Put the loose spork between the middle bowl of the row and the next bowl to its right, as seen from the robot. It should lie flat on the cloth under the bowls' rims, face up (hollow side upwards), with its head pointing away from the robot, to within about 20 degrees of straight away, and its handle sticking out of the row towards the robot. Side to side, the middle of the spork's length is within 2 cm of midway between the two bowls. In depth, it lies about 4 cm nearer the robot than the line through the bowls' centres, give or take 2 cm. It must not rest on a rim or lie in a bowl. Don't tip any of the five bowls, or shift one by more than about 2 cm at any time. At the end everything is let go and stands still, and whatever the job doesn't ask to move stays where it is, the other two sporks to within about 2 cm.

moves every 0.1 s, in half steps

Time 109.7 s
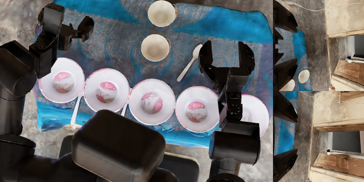C581 R567795340504529596600501496082e552786196 L456797363525560576594502467082e410785254

R493512496490498501494
R486522493482496503494
R477526492474494505487e542504532
R472534489468494504489e545506550
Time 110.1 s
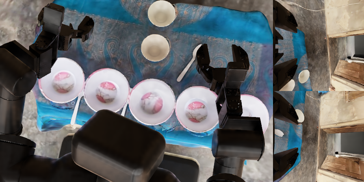C581 R564802337500544590600504498074e556787201 L456797363525560576594502467082e410785254

R474534488466496503484
R468534490466498505489
R467534492467502507486
R467534492467504507490
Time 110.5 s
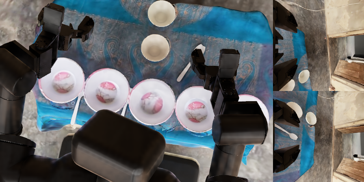C581 R557811333498566575600508496058e556789215 L456797363525560576594502467082e410785254

R467536492467506509487e538494579
R479538491465510507490e559486571
R489550482458516507488e555484574
R485554477451520509491e521486584
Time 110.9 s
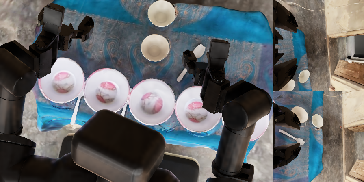C581 R551818332497578563599510491045e560788226 L456797363525560576594502467082e410785254

R483556474447524510490e505488581
R476558473445526511493e552478563
R470560473447528510491e611456549
R477564469450526507493e632440545
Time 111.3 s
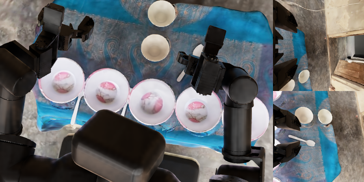C581 R546826329498592538595514471035e571784236 L456797363525560576594502467082e410785254

R482558472457522503492e608436547
R482544480467520501494
R487524491483510498500
R490520492485510498495e523472531
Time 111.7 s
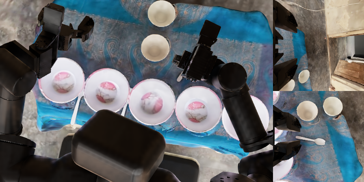C581 R542834325500598519590508457029e584775244 L456797363525560576594502467082e410785254

R490520492482516501500e524468537
R493520496485514500500
R495514495492506500500
R495512495492506500500e510482520
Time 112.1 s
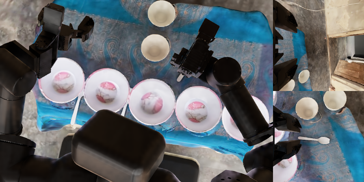C581 R541837324500600510586505449026e586771249 L456797363525560576594502467082e410785254

R493510498490510501500e511478526
R497512497489510499500
R495512495489508499500
R493512496490510501500
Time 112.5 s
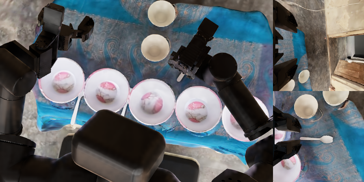C581 R539839323500600502582501443026e586769253 L456797363525560576594502467082e410785254

R496508499494506500500
R499504498e509484512
Re510486508
R504498501
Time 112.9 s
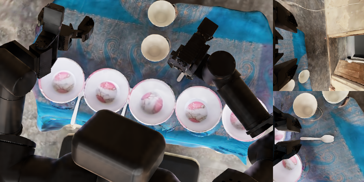C581 R539840323500600500581500441026e587767254 L456797363525560576594502467082e410785254

hold
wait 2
R508510500
R518522497
R521536494500498500500
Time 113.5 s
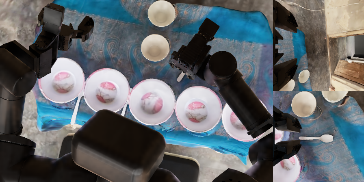C581 R540842323500600501581501442026e588766254 L456797363525560576594502467082e410785254

R512540492e513482509
R508538492e512480513
R512520499
R506516498
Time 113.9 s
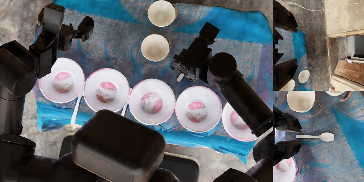C581 R542848322499600500582501442026e590764255 L456797363525560576594502467082e410785254

R502516499
R502518499
R499518498e504488514
R501518498e504486515
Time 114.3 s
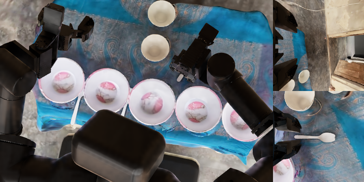C581 R541852323499600501582501442026e589764256 L456797363525560576594502467082e410785254

R506516498
R506514498
R502508499
hold
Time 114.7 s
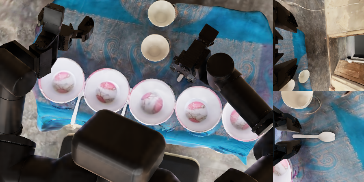C581 R542853323499600500582501442026e589763257 L456797363525560576594502467082e410785254

hold
hold
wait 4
R500500500500500500474
R500500500500500500474
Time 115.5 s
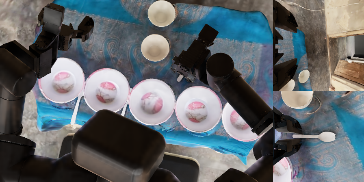C581 R542854322500600500582501442015e589763257 L456797363525560576594502467082e410785254

R500500500500500500482
R500500500500500500488
R500500500500500500488
R500500500500500500488
R501480504
R502462506
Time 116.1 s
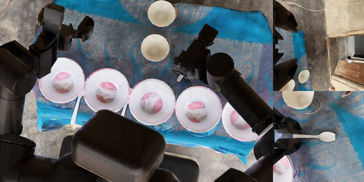C581 R542852322500600500582500443012e590762257 L456797363525560576594502467082e410785254

R501428510
R501404510
R494420485502494501490e536464496
R488450456502488499490e539466485
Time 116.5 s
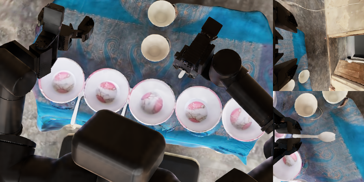C581 R542837321500600500583500444012e595757256 L456797363525560576594502467082e410785254

R488472441499486498490
R483484436500486500490
R485496429500486500490
R482504420498484501490e529480476
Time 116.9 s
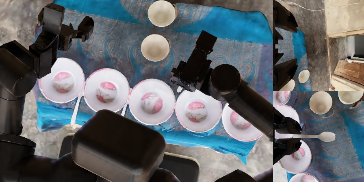C581 R539834308500600501588500453012e601755251 L456797363525560576594502467082e410785254

R489502451498490501490e521476492
R492498455500490500490
R488498441500488500490
R483502422498484501490
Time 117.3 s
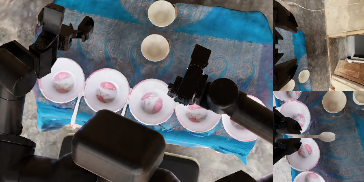C581 R537834297500600501592500460012e604752248 L456797363525560576594502467082e410785254

R488500449498490501490e514486490
R489500451498492501490e512482492
R491498442500488500490
R483500424498484501490
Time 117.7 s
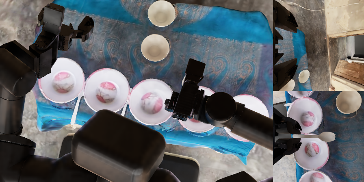C581 R534834286500600501595500468012e607750245 L456797363525560576594502467082e410785254

R488502449498490501490
R488502449498492501490
R490502439500490500490e510492485
R482504418498488501490e509494481
